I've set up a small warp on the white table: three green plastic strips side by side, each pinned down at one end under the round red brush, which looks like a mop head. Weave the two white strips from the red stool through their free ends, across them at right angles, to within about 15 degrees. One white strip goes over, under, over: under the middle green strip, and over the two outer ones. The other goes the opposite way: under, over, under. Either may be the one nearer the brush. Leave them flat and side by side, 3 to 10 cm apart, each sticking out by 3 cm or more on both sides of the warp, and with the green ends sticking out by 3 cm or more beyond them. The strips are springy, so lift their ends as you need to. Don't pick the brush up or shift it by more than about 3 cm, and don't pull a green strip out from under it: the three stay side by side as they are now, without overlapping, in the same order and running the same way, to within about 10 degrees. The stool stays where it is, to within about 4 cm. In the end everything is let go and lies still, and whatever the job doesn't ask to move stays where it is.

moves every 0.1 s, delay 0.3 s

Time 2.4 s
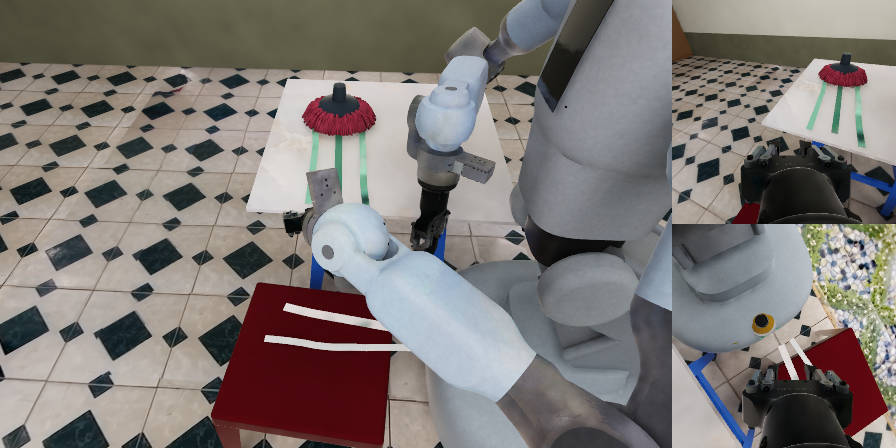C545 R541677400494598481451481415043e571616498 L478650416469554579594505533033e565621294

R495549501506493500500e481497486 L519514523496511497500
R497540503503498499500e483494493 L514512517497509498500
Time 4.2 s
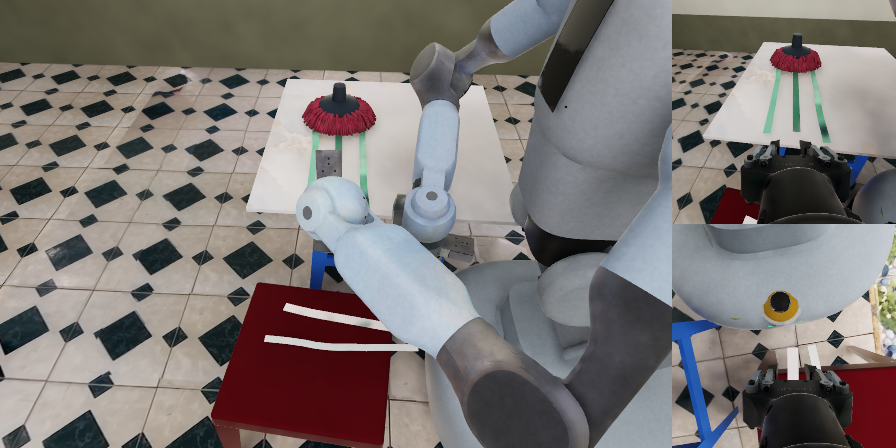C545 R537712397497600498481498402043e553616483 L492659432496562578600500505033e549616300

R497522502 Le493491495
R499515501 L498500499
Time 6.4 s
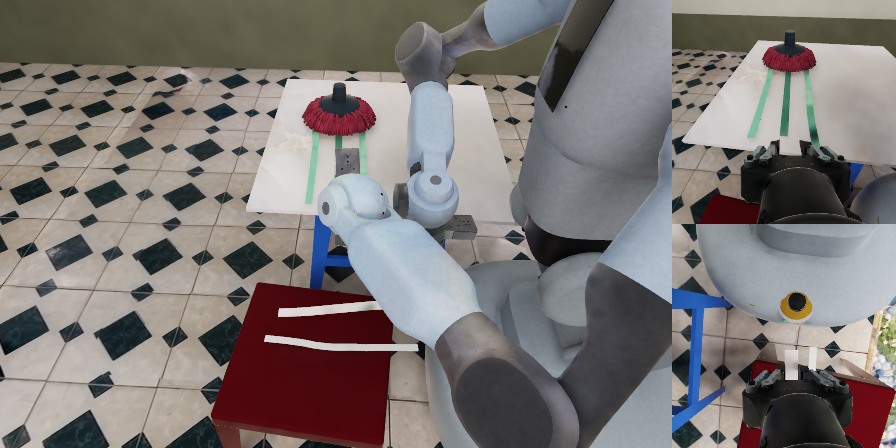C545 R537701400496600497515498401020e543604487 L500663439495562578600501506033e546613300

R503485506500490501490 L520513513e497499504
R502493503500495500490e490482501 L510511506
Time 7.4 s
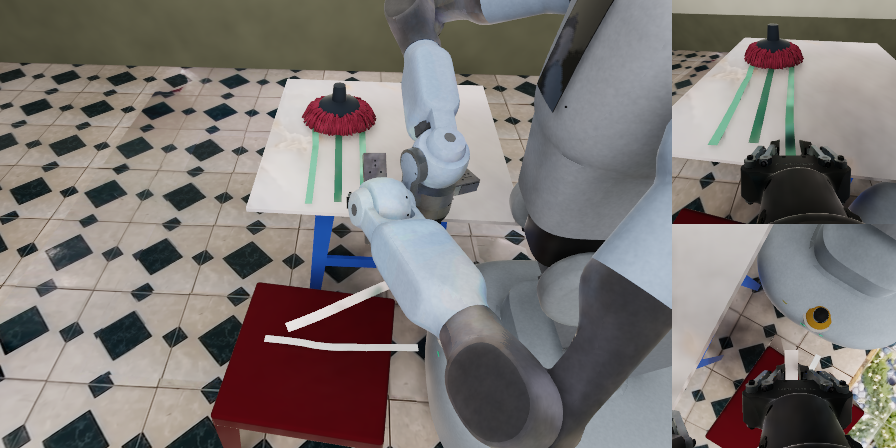C545 R537688406495600495548498412020e536588493 L511671448495561579600501505033e545615303

L501506496
L501506497
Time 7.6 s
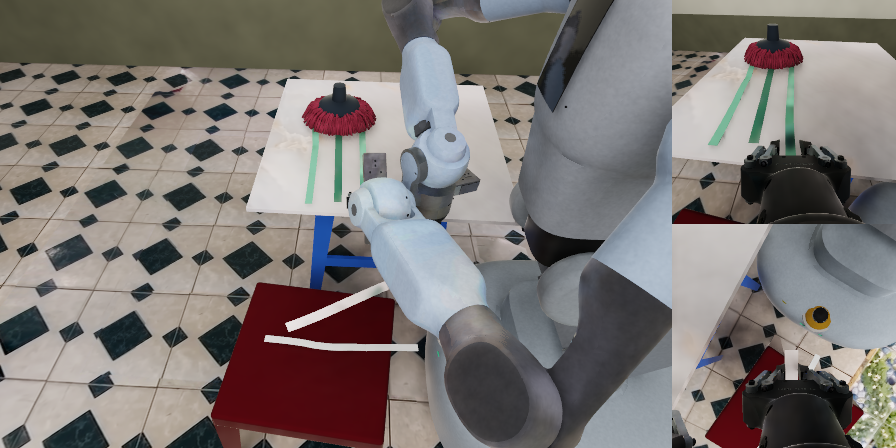C545 R537688406495600495548498412020e534587492 L511671448495561579600501505033e545615303

L501506497
L501506496
L501506496
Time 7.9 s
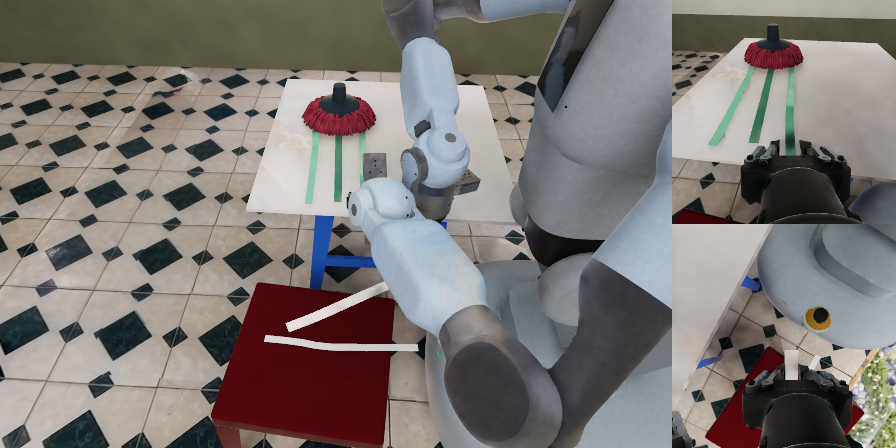C545 R537688406495600495548498412020e534587492 L511671448495561579600501505033e545615303

L501506497
L501506497
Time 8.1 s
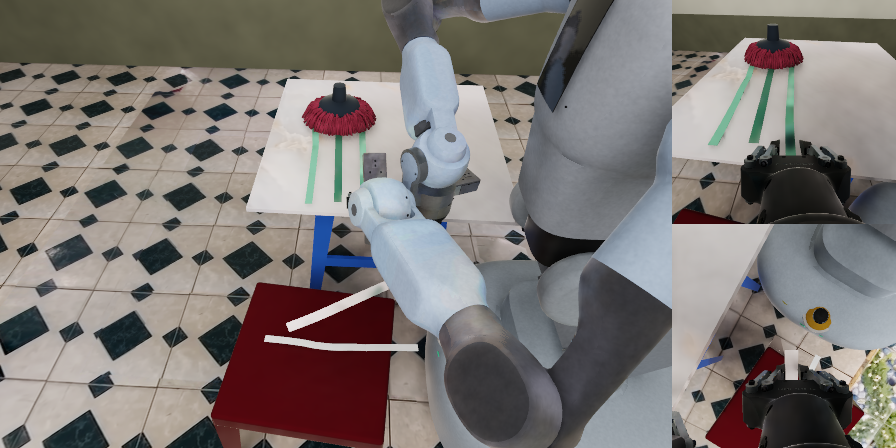C545 R537688407495600495548498412020e534586492 L511671448495561579600501505033e545615303

L501506496
L501506496
L501506497
L501505497499499500476
L501503496499499500476
R500495501 L503503497499500499484
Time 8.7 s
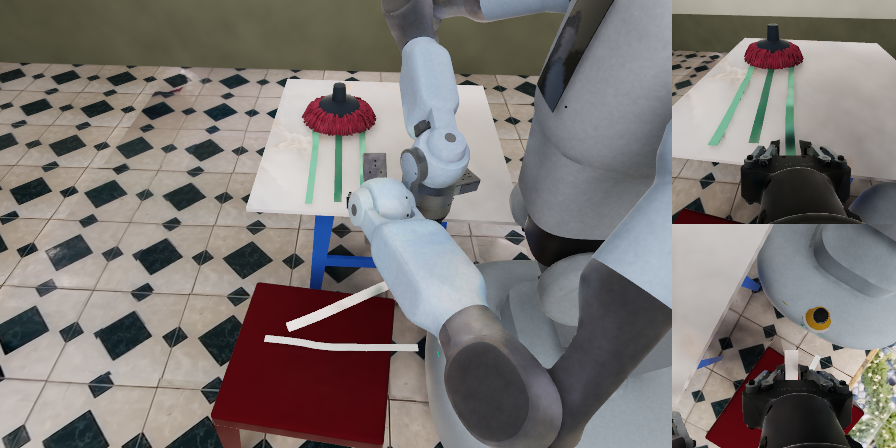C545 R537688407495600495548498412020e534586492 L511671448495561579600501505033e545615303

R501490502 L503503498499501499495e492492498
R501478506500498500490e495479506 L503503498499501499494e490490498
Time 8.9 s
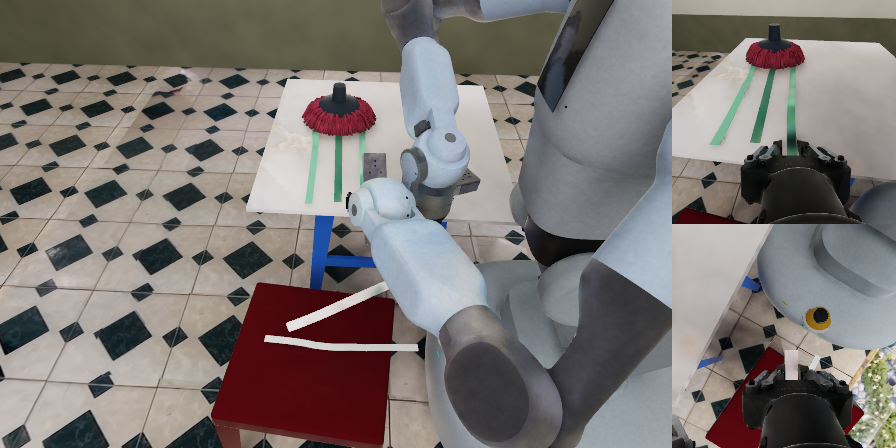C545 R537688407495600495548498412020e534586492 L510671447494561579600502506020e545615303

R502468509500496500490e494471509 L502503498499500500494
R502461515500495500490 L501494501500500500490
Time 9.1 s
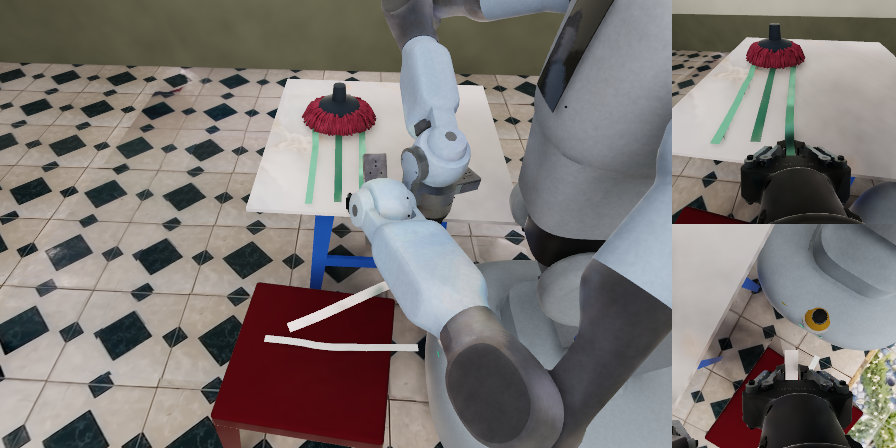C545 R538687407496600495548498412020e534585493 L511671447495561579600501506015e545614303

R506459521501495500490 L501486504500501501490
R505468531500496501490 L500477507e487488500
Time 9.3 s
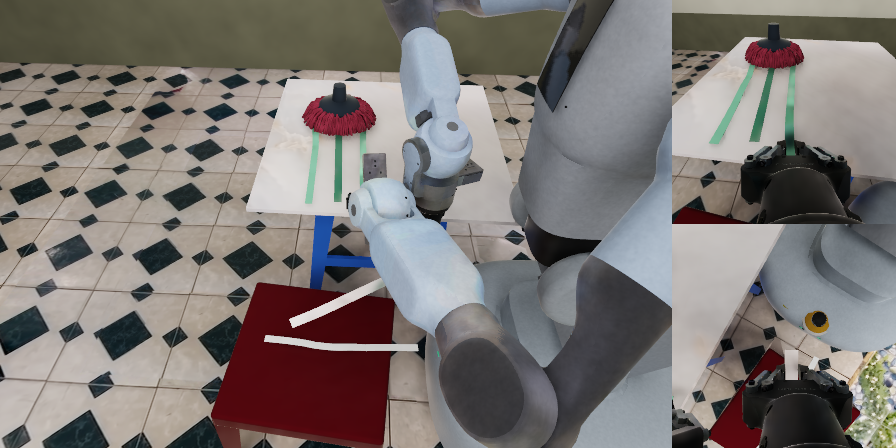C545 R539682408496600495549498413020e533581494 L511671447495561579600501505015e543613302

R507478539500497500490 L499469510503501501490e484485500
R507490546e537472539 L499474507
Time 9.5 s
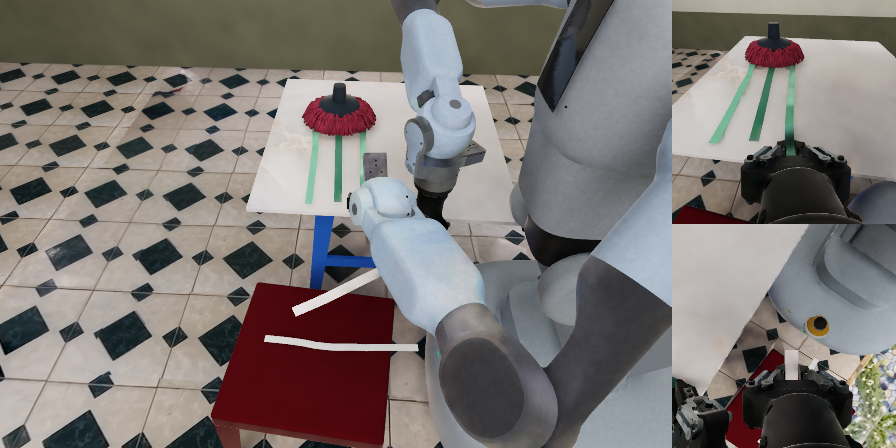C545 R540674412497600496552498415020e534575498 L511670447495562578600501506015e543612302

R506497546e543476538 L500482503500500501490
R505501549 L501490501499499500490
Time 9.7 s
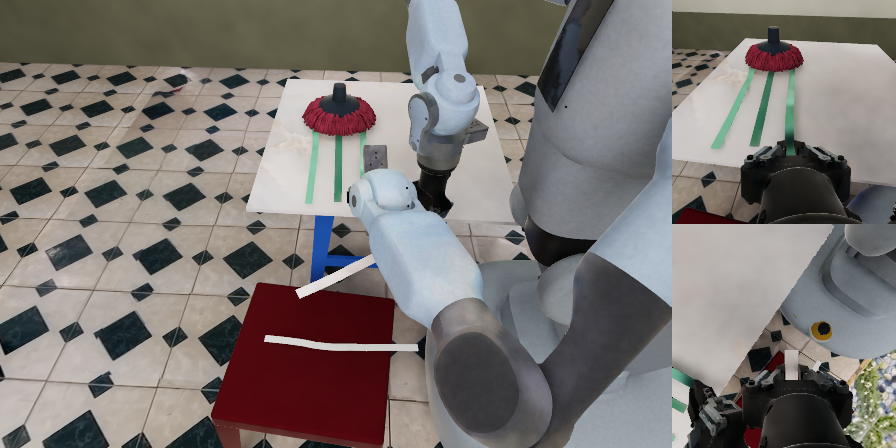C545 R541668419497600496554498416020e539569505 L511666448495562579600501505015e541611302

R504503548 L500494501500499499490e488486499
R498503548 L500497501e485483498
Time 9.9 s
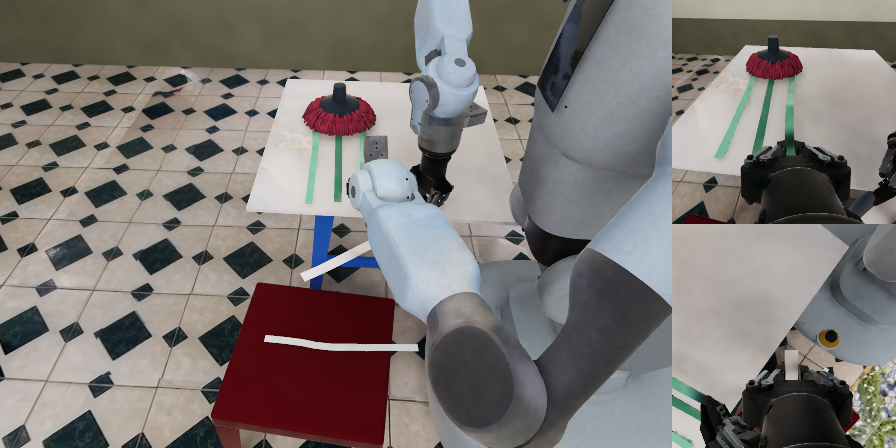C545 R542666428498600496555498416020e547564513 L511662449495561579600501505015e539609302

R494503549 L499498500
R484503549 L499498501
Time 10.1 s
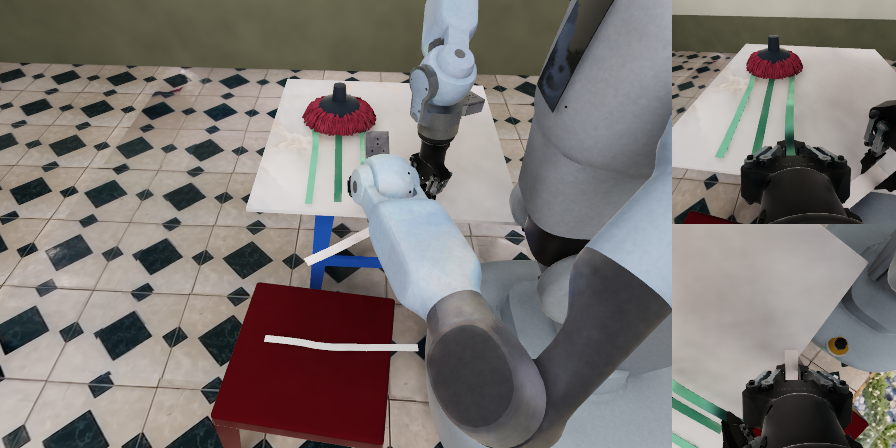C545 R543667438498600496555498416020e557561521 L511661449495562578600501506015e538608302

R478502549 L499497502
R476501544 L499497502e488485500
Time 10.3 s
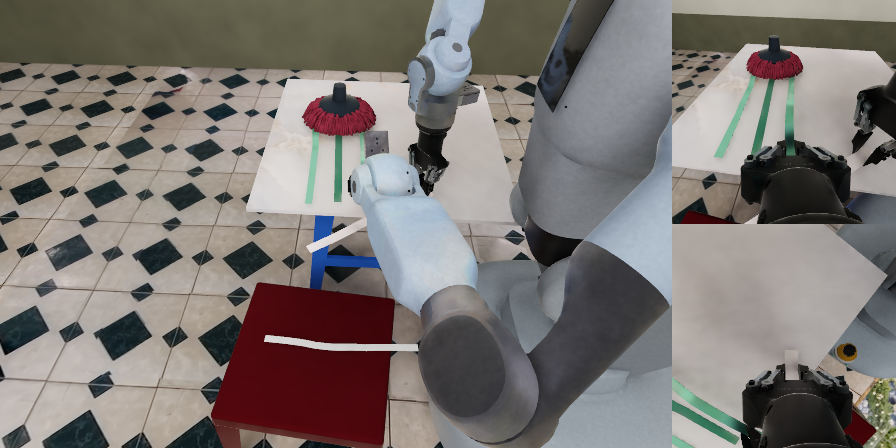C545 R543667447498600495555497417020e567557526 L511661449495562578600500506015e536605302

R481502536 L499497502e486482499
R488502523 L498499499
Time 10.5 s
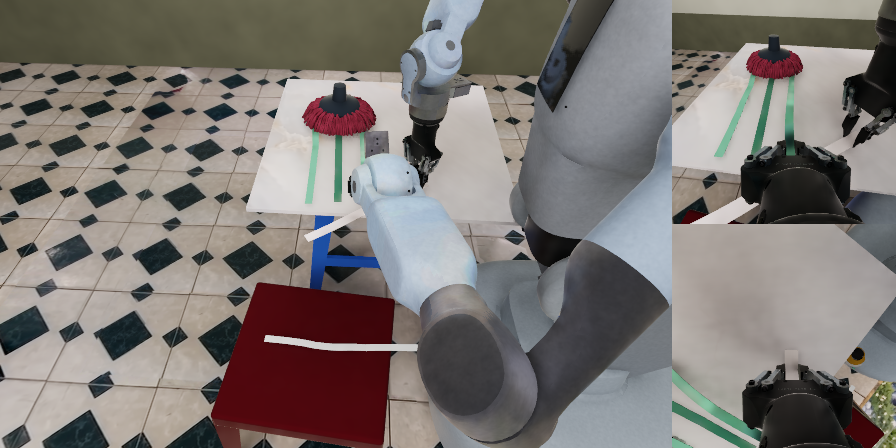C545 R540668456499600494555496417020e572549527 L511662448495562578600500506015e535604302

R491501516
R496503508e488485494
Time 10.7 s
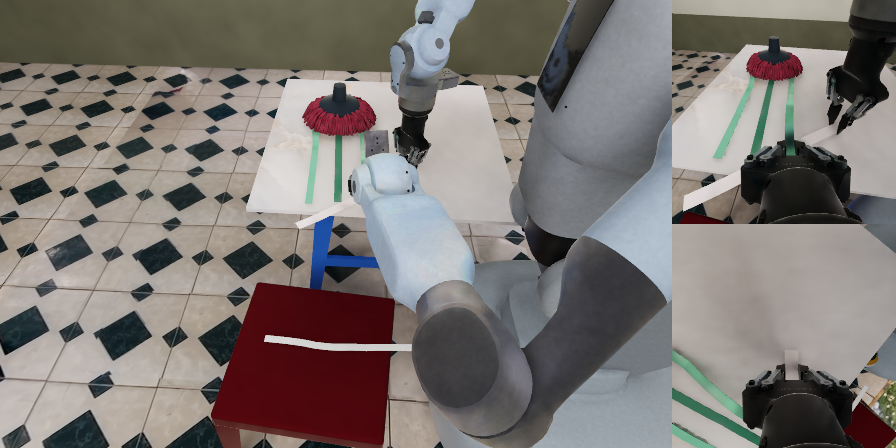C545 R536668464498600495555497416020e573542527 L511661449495562578600500506015e533602302

R497505505501500499490e480482490 Le488483500
R499503504 Le488483500
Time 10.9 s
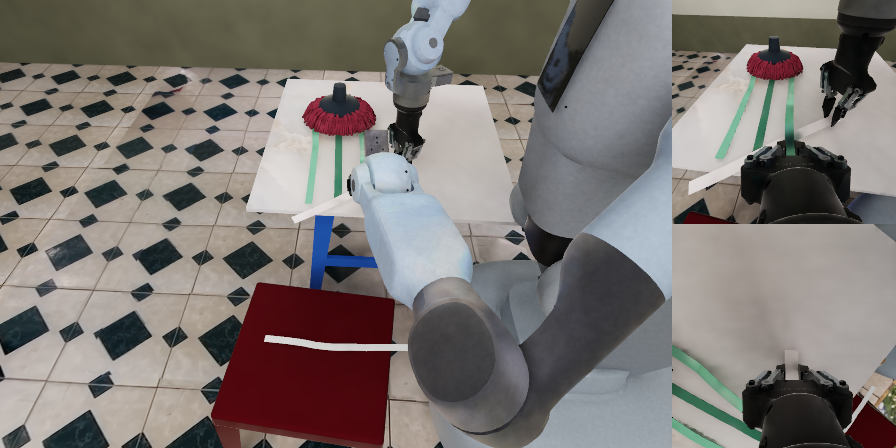C545 R534669467498600495554497416020e573540527 L511661449495562578600501506015e532601302

R498501503
hold
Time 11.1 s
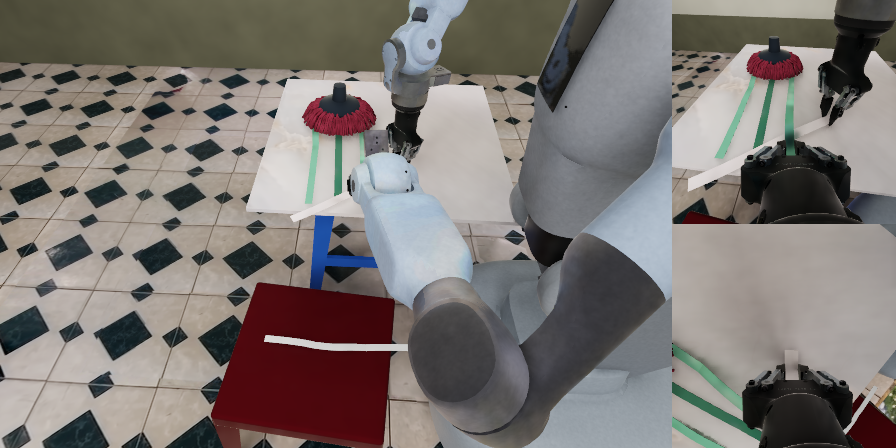C545 R534669468498600495555497416020e571537526 L511661449495562578600500506015e532600302

hold
hold
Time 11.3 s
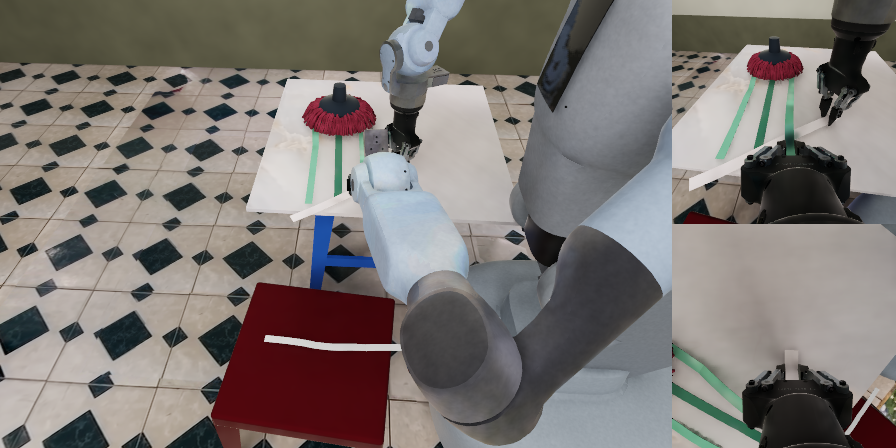C545 R533670469499600496555497416020e569535525 L511661449495562578600501506015e530598302

hold
hold
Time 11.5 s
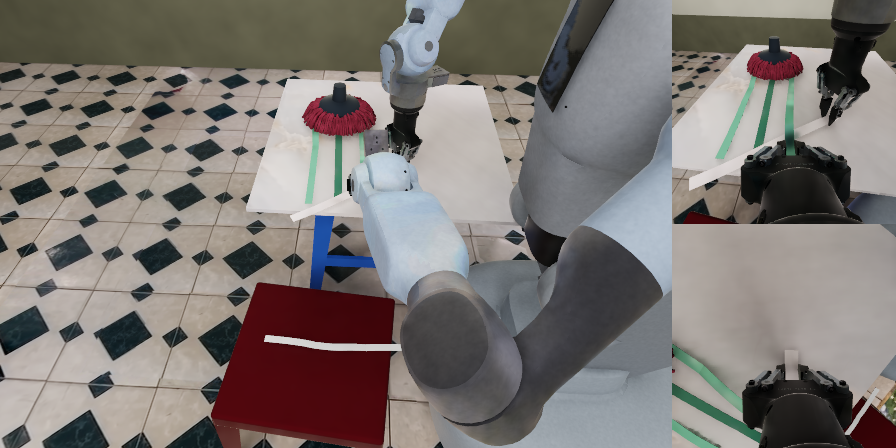C545 R533670469499600496555497416020e569535525 L511661449495562578600501506015e530598302

hold
hold
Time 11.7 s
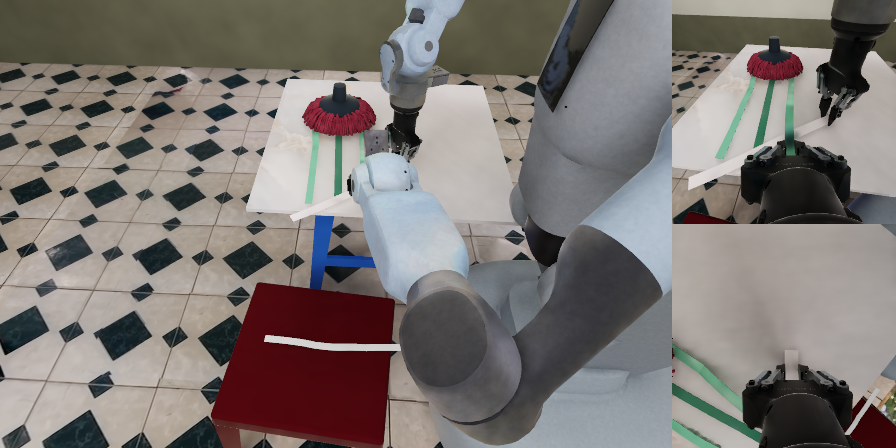C545 R533670469499600496555497416020e569535525 L511661449495562578600501506015e530597302

hold
L501507498
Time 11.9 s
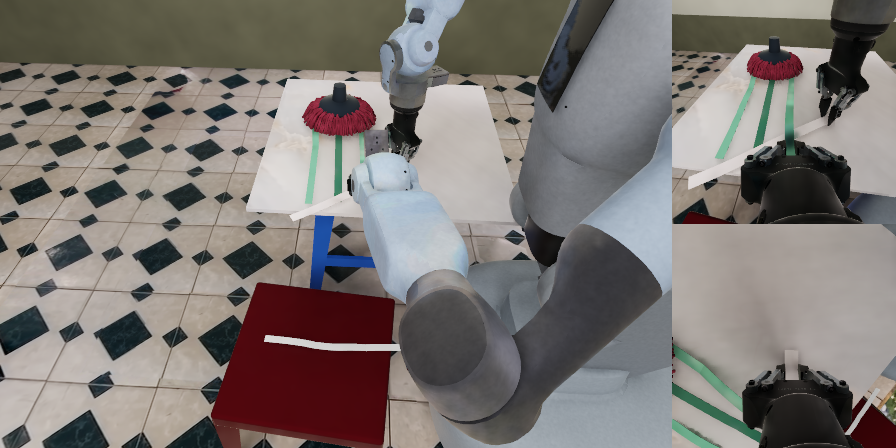C545 R533670469499600496554497416020e569535525 L511661449495562578600501506015e530597302

L501515495499500499490
L501521494
L500520495e497497502
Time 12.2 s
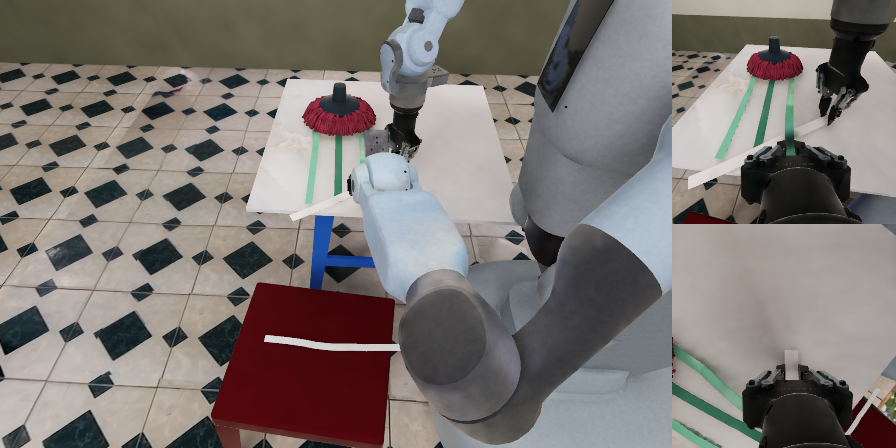C545 R533670469499600496554497416020e569535525 L511661449495562578600501506015e530597302

L500511498500500500490e494493502
L498502501500501501490
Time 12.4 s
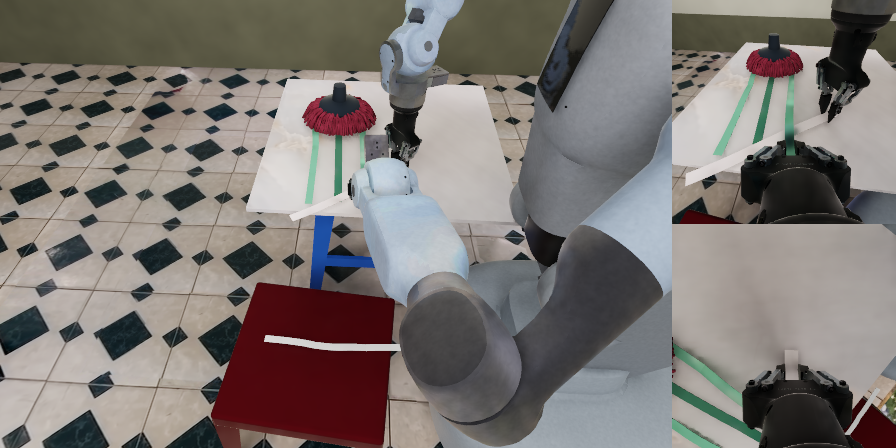C545 R533670469499600496554497416020e569535525 L511664448495562578600500506015e530597302

L498498502500500501518
L499500501500500501518
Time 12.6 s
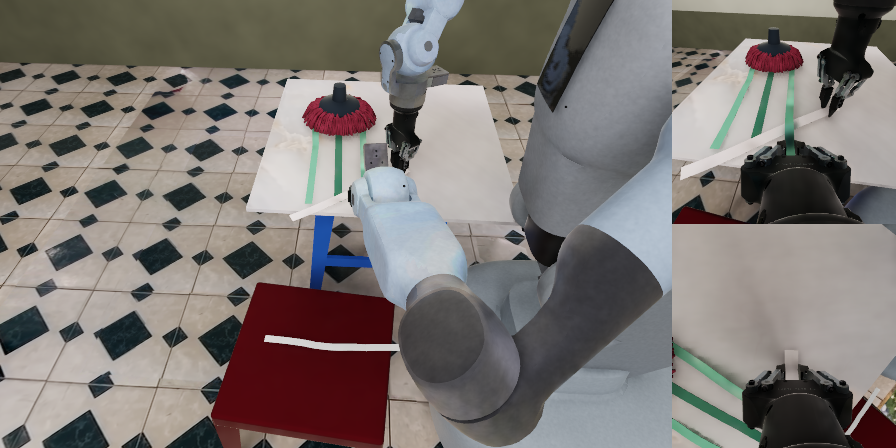C545 R533670469499600496554497416020e569535525 L512667447496562578600500506015e529597302

L501501500500500500515
L501501500500500500505
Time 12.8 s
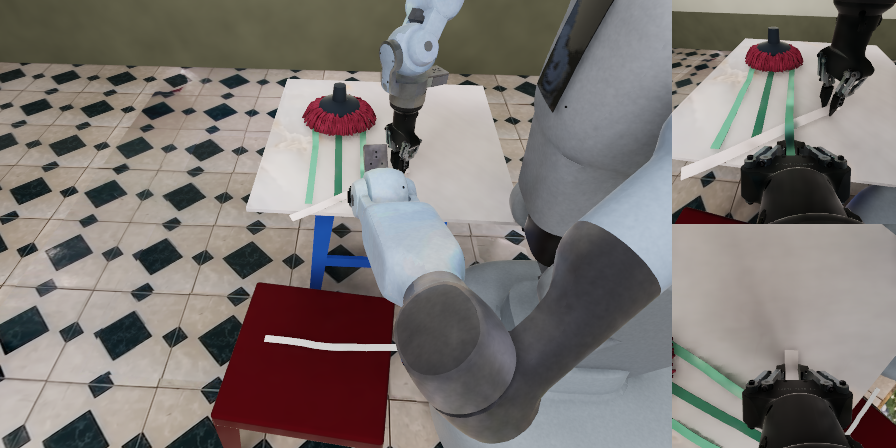C545 R533670469499600496554497416020e569535525 L511667448495562578600500506016e529596302

L500495500e493489501
L498489500500501500500e491485501
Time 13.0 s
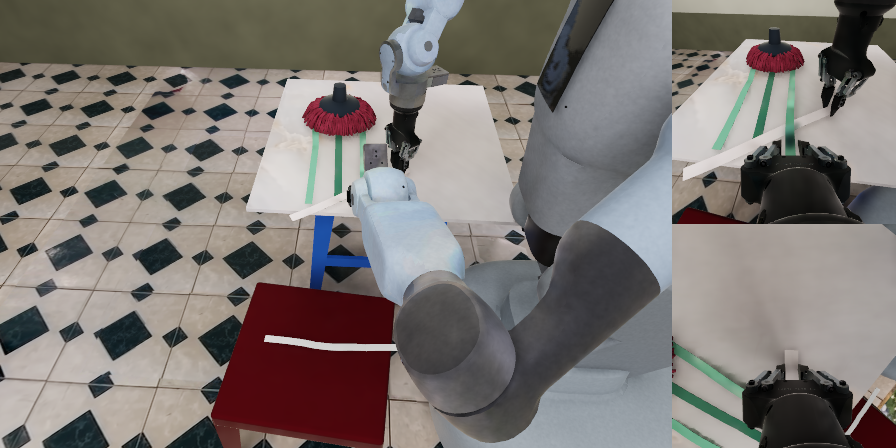C545 R533670469499600496554497416020e569535525 L511667448495562578600501506029e528596302

L478488502500503501500
L463491503500503500500
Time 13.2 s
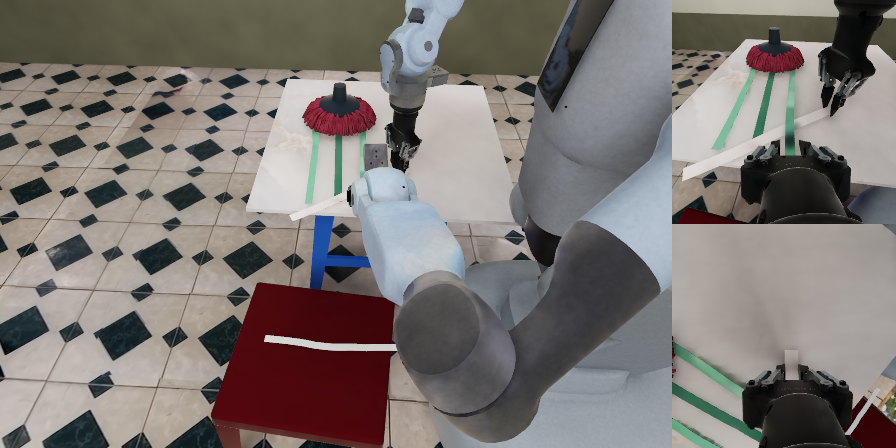C545 R533670469499600496554497416020e569535525 L511667448495562578600501506032e528595302

L448496503500501501500
L447498503500501501500
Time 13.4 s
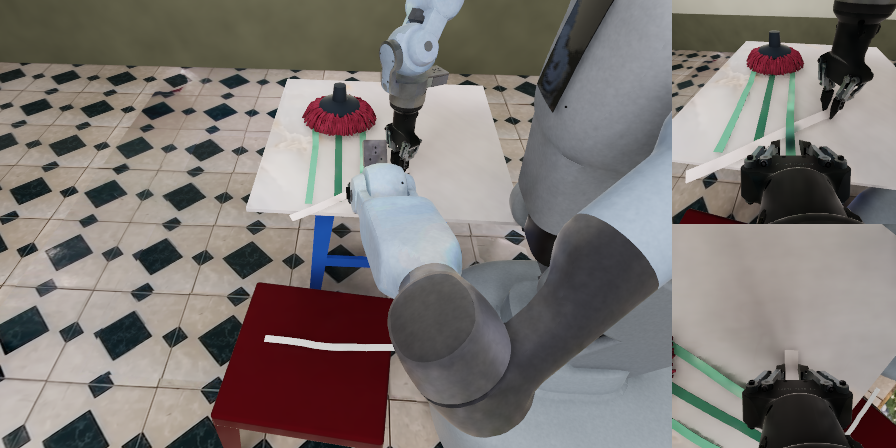C545 R533670469499600496554497416020e569535525 L510664448496562579600500504032e526592303

L448503502499501501500
L447505502499502501500
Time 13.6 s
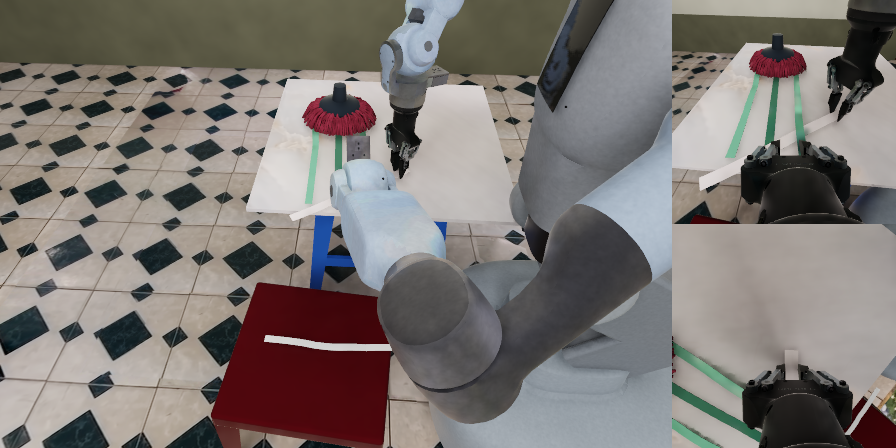C545 R533670469499600496554497416020e569535525 L503663449499562579600500502032e523589305

L461513501
L472521499
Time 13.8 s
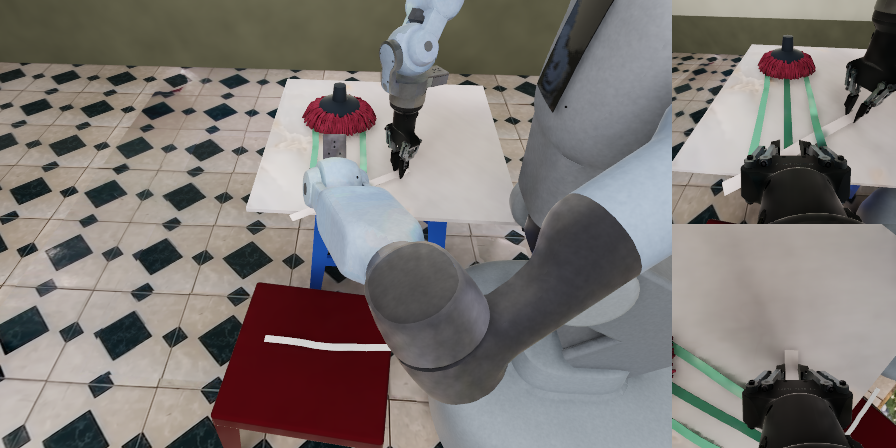C545 R533670469499600496554497416020e569535525 L494663450500562579600500500032e521587308

L490521498499501500500
L497515498
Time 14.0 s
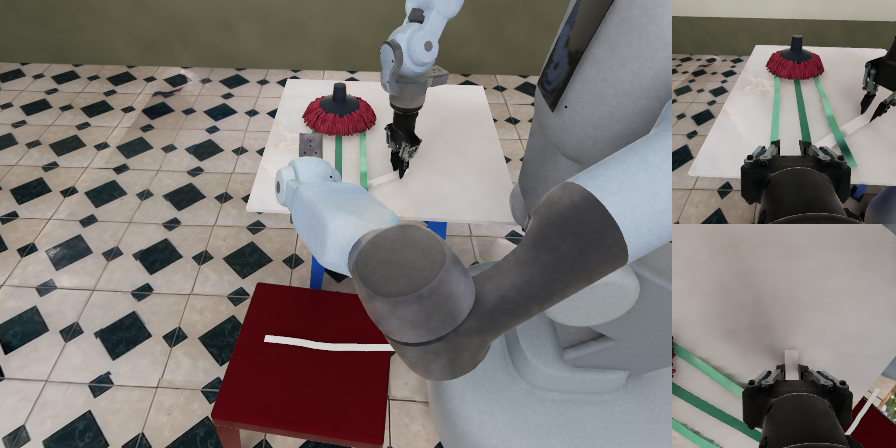C545 R533670469499600496554497416020e569535525 L485664451501561579600500498032e519586313

L499510498e504509502
L501508499e504509501
